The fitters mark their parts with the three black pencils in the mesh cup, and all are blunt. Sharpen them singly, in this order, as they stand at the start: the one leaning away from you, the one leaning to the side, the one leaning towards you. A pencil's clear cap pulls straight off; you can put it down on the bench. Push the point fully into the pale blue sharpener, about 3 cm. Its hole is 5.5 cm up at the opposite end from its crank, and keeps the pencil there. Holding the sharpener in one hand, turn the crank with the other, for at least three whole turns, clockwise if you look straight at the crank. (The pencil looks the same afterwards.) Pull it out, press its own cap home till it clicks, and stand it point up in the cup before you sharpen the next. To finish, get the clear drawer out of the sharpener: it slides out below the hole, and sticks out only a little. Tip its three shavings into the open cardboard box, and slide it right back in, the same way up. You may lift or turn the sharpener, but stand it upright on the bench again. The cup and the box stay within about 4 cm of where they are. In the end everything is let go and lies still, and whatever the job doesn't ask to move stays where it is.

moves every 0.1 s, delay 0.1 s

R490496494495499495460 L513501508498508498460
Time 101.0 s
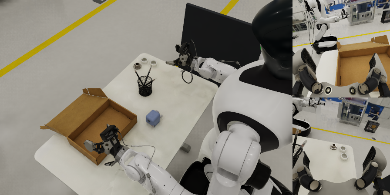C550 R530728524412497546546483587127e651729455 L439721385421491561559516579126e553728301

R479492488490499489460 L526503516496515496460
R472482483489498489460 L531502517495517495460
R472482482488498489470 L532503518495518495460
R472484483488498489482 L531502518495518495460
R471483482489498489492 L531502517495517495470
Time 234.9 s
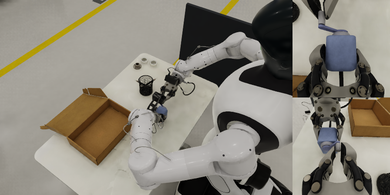C550 R518753454445524420417499556012e616693496 L516763440542567561583499444062e497688329

R495520503
R499521501
R501522499
R505521497
R508520495
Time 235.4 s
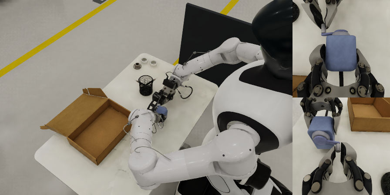C550 R517763454445523420417499556012e611698493 L517763440542567561583499444062e497688329

R511518493
R514517491
R516512488
R518508485
R519503483
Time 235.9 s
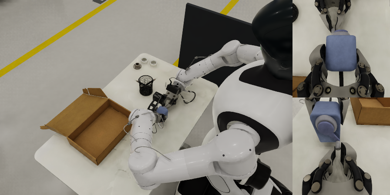C550 R523770451444524421418498557011e614700492 L517763440543567561582499443062e498688329

R519499482 L498500500
R512497487
R511493487
R513490486
R514485485
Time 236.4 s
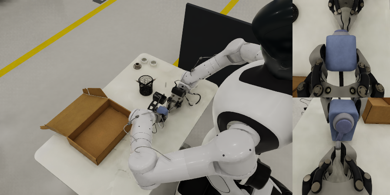C550 R530769447445525421418498557011e620699494 L517763440543567561582499443062e498688329

R512482486
R506487490
R501492493
R499496495
R499496495
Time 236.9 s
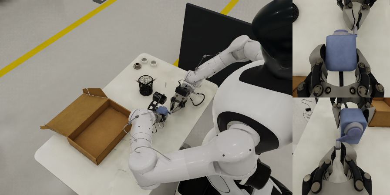C550 R533766444445525420418499557011e625696496 L517763440543567561582499443062e498688329

R500496496
R500496496
R499496495
R499496495
R500496495
R500496496
R500496495
R500496495
R500496495
R499496496499499500525
R499496496499499500525
R499497497500500501518
R499498497
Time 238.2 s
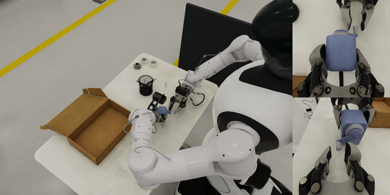C550 R533765444445525420417499556035e625696496 L517763440542567561582499443062e497688329

R500498497
R500499498
R500499498
R500499498
R507498510500499499540 L500505500
R515497522501499499540 L500510500
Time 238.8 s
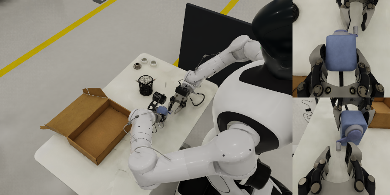C550 R534764444446524419417499556048e626695497 L517763440542567561582500443062e498688330

R503491523507501496536 L501514500
R491487516512501492518 L502515499
R482476505513499492507 L502509499500500500523
R481477505513499492500 L501504499499500500523
R480484495513499492500 L501501500500500500521
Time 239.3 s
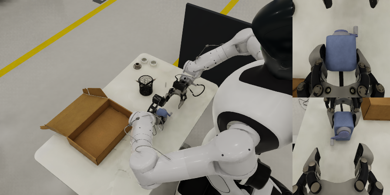C550 R531759453450547427417500556084e626688500 L517768440542567561583500444079e498690330

R480491485513499492500 L501501500500500500506
R480498473512499492500 L492500488
R481503471510499493500 L485499477
R489504477506498496500 L485499479
R493506483503499498500 L491499484500501500460
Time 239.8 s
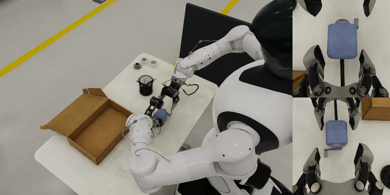C550 R522759444457566438417499556084e618685500 L512767434541567561583500444084e498689326

R494509487 L492498485501501499460
R494509487501499499500 L490500484500500499462
R496509494 L493501488500500500481
R496508497e496509496 L495501491503500498492
R497509497e497509496 L497501493504500497500
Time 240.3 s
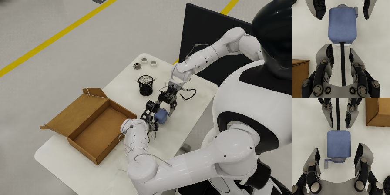C550 R519762438459568439417499555084e612687498 L508766428544564563582500443035e498687321

R496507497 L496504492503500497500
R496506498 L497503493504500497500
R496506498 L496503493504500497500
R496507497 L496504493503500497500
R496506498 L496503494503500497500
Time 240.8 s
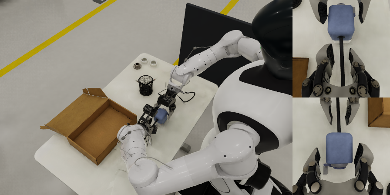C550 R517764436459568439417499555084e611689497 L507766425547557567582500442035e499689319

R498504500500501499460 L498503496501500498465
R500503501500501499460 L499503497500500500465
R500503502501500499460 L500502499500500500478
R500502502501500500460 L500502499500500500494
R500502502500500500460 L500501499499500500494
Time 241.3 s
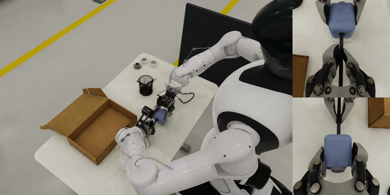C550 R517765435459568439417499555062e610690496 L506766424548556568582500442007e499689318

R501502501500500500460 L500501499499500500494
R501502502
R501502501
R501502501
R501502501
R501502501
R501502501
R501502501
R501502501
R501502501
R501502501
R501502501
R500502501
R500502501
R500502501 L494501491
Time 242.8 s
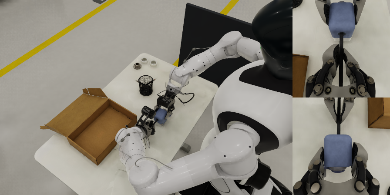C550 R517765436459567439417499555062e610690496 L506766424548556568582499442007e499689317

R501502501 L488501482
R501502501 L483500477
L483499479
R500502501501501499524 L483491479
R500502501501501499524 L482484478
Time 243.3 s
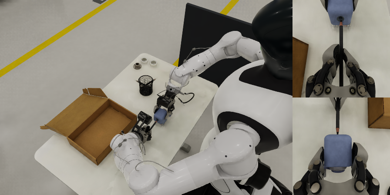C550 R517765436459568439417499555063e610690496 L499767414548557567581499442007e499687313

R501501500500500500521 L488487488
R498496499499500501505 L497493499
R504486509 L501496503
R510476518 L501497502
R509473517 L500497502e496492504
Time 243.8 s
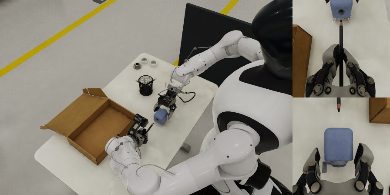C550 R520764441459569440417500556084e614688498 L496764410548557567582499442007e499685310

R509480518499504502460 L500497502e496491504
R511487524498507503460 L500497502
R512490528498509503466 L500497502
R511493528498510503484 L500497502
R511495528498510503494 L500497502
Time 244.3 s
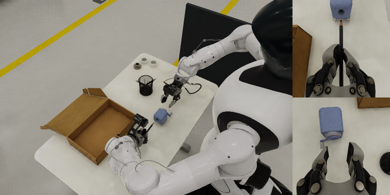C550 R526760455450567446426499567040e626684501 L496764410548557567582499442007e498683311

R512496529498510503500 L500497502
R506495517499506503500 L500497502e497492504
R506495517499507503500e518501499 L500498502e496491505
R507495522498509503500e522501498
R511497531498511503500
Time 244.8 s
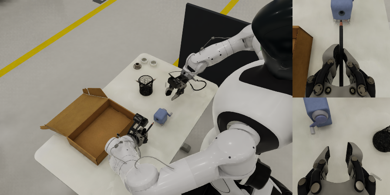C550 R533761469440565454438498578039e637682502 L496764410548557567582499442007e498681312

R505495518498507503500
R505496519499507502500
R507496526498510503500
R510498533498512503500
R506498522499507502500 Le497493504
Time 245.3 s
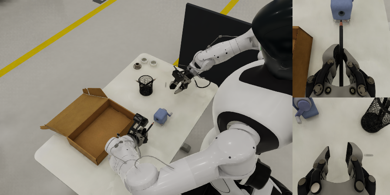C550 R538762482431562463452498588039e646680501 L496763411548556567582499442007e497680312

R505497523499507502500 Le497492504
R507497529499510503500
R510499535500512503500
R506498523499508502500
R504498519499506502500
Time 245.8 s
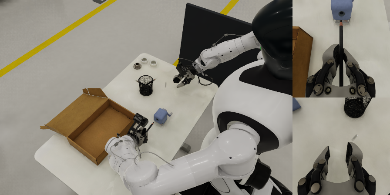C550 R543763495424560474466498594039e651678500 L496763411548556567582499442007e497679314

R503497518499506502500
R504498518500506502500
R502497514500505502500 Le498494503
R501497511499504502500 Le498493504
R500497510499503502500
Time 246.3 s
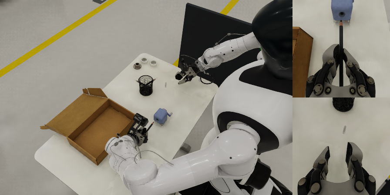C550 R545763502421558479474499596039e653678499 L497763411548556568582499442007e496678314

R500497509500503501500
R500497508500503501500
R500497507
R500497507499502501500
R499497505
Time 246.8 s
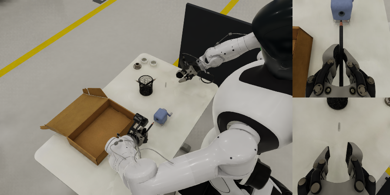C550 R547764506421558482478499597039e654677499 L496763411548556567582499442007e496677315

R497497502
R496496500 Le499496503
R496496500 Le499496503
R496496500
R496496500
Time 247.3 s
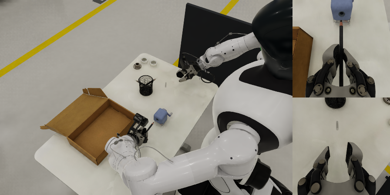C550 R547764506421558483478499598039e654677499 L497763411548556567582499442007e496676315

R496496500
R496496500
R496496500
R497496500
R498497500
R498497500
R498498500
R498498500
R498498500
R498498500
R499498500
R499498500
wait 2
R487507497501500496494
R475515493502501492494
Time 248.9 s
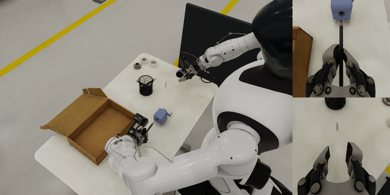C550 R545765506422560483479499598037e652678500 L497763411548556567582499442007e496676315

R474512492502500493500
R478511495501500494500
R480511498502500494500
R483508497501500495500
R486505498
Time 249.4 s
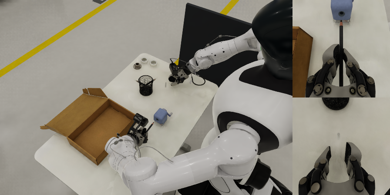C550 R534771502429569484478500598033e642683501 L497763411548556567582499442007e496676315

R488504500
R490504499501500499500
R494502501
R495501500
R494501501
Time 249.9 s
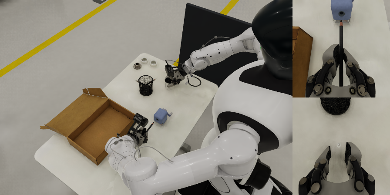C550 R529772501430570485478499598033e637685501 L497763411548556567582499442007e496676315

R493502500
R493502500
R493502500
R496501501
R498500501500500500467
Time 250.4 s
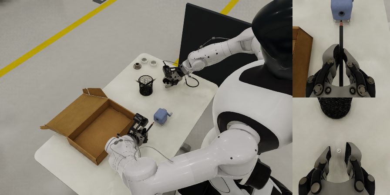C550 R526773501430570485478499598028e635686501 L497763411548556567582499442007e496676315

R500500502500500499467
R500500501500500500479
R500500501500501500491
R501501501500501500491
R501501500500500500492
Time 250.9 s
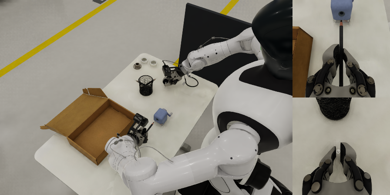C550 R526772501430570485479499598010e635686501 L497763411548556567582499442007e496677315

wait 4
R501486498499500500492 L503492509507496500494
R500471495498500500492 L505484518513492499494
R495464484492500503492 L509483518513492498494
R493467473488500504492 L509486516511494499494
R497475475488501503492 L508488513509495499494
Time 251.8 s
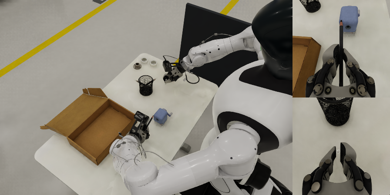C550 R526762497428567480480508598010e639683501 L498757418540543581587509452007e497678312

R496474474488501504492 L507488513510495499494
R496473473487501504492 L506487515511494499494
R496475473488500504492 L507489513509494499494
R497475473488500503492 L507488513509494499494
R497473472486500504492 L507487514511494499494
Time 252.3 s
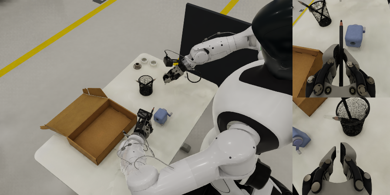C550 R524749486423556469482528594010e642681501 L500751425530528591592516465007e498681311

R497475473488500504492 L507488513510495499494
R497475474488501503492 L508489513509495499494
R497473471487501504492 L507487515510494499494
R497475474488500504492e506503498 L508488514510495498494
R498476474488500503492 L508488514510495499494
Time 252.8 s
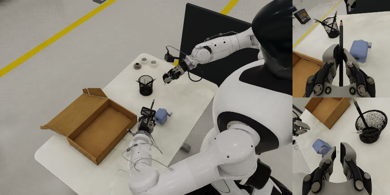C550 R522736475419543460482547587010e645680501 L502744432520510597595520478007e499686311

R497472472486500503492 L507487515510494499494
R498474473488500504492 L508488514509495499494e506517504
R498477476489500504492 L506494507505498499494e505512501
R499480477489500503492 L502499502
R498481479491500502492
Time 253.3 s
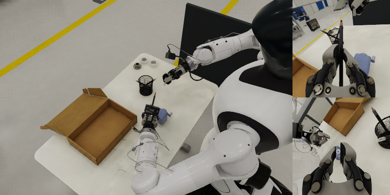C550 R521724465416529454480563575010e646681501 L504740437514499599597522487007e501691313

R499485482493500502492
R500489488495500502492
R500497488
R498501488
R498502486
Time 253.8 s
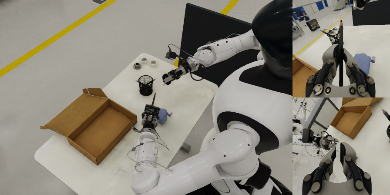C550 R520721460415524453479567571010e646681501 L504740437514499599597522487007e501691313

R499502487498499500492
R500502487
R500503488
R500503488498499500492
R500502490
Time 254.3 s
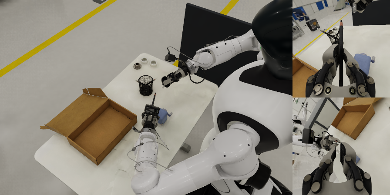C550 R519722457415523453479568570010e645683500 L504740437514499599597522487007e501691313

R501501493
R501499495
R501500496
R501500496
R501499496
R501499496
R501500496
R501500495
R501499496
R501499496
R501500496
R502500495
R494497495
R488495495
R489494497
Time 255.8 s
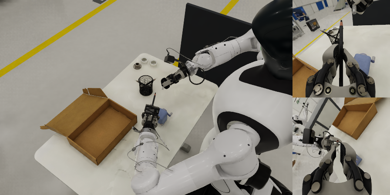C550 R516721454416522451479569569010e642684501 L504740437514499599597522487007e501691313

R490496501
R490497500
R491497499
R493497500
R494500498
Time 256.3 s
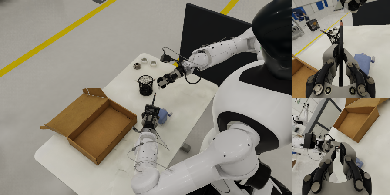C550 R512720454416522451479569569010e639685501 L504740437514499599597522487007e501691313

R495503497
R496504495
R498504497
R500504498
R501504499
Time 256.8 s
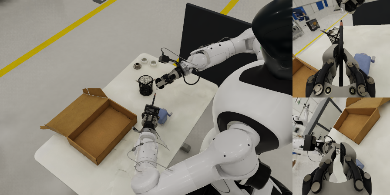C550 R511720453415522452478569569010e637686500 L504740437514499599597522487007e501691313

R501503499
R501503499
R501503499
R501503499
R501503499
R501502498
R501502498
R501501499
R501501498
R501501498
R501501498
R501501498
R501501498
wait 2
R502499501499505506492
R503498502497511512492
R504496501496513514492
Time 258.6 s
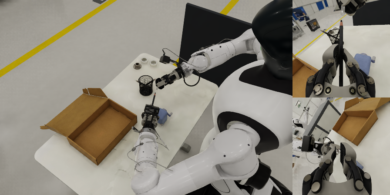C550 R511721454410514459479568570010e638688500 L504740437514498599597522487007e501691313

R504494502496513514492
R504493503496514514492
R504493502496514514492
R502496497497509510492
R499500495498505506492
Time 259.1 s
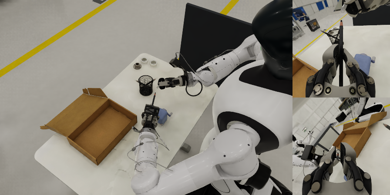C550 R513720454402492480480568570010e641694497 L504740437514498599597522487007e501691313

R497499497499503504492
R498500502
R498499504
R499499504
R499498504
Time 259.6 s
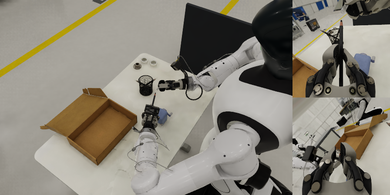C550 R513721453402489482479568570010e640696496 L504740437514499599597522487007e501691313

R499498504
R499498504
R499498504
R498498504
R499498504
R499498503
R499498503
R499498503
R499498503
R498497503502495495492
R497497503504490490492
R496493502505487488492
R496490499504486488492
R497490500504486488492
R497492501504487488492
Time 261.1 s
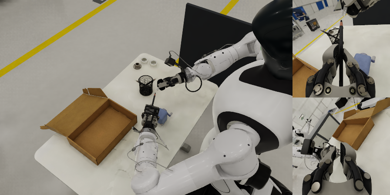C550 R512721453409513460479568570010e640689499 L504740437514499599597522487007e501691313

R496497502503492492492
R495498499502496497492
R496502496501497498492
R497501498
R499501498
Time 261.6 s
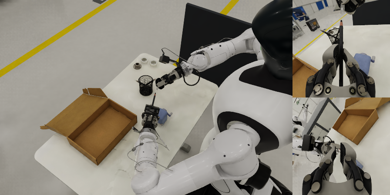C550 R510720453415522453478567571010e637686500 L504740437514499599597522487007e501691313

R500500497
R500500497
R500500497
R500500497
R500500497
R501499497
R501499497
R501499498
R501499498
R501499498
R501499498
R501500497
R501501497
R500503495
R499504493
R498505492
R497505492
